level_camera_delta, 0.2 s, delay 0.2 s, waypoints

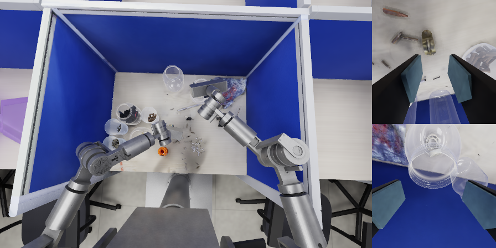R 85 763 294, -10 86 50, -98 0 -20, 81. L -103 921 92, -5 95 31, -97 -13 22, 35. Camera 982, 0 99 12, 100 0 0

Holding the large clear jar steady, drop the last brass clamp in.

R499500500500500500501 L503524496484483489498
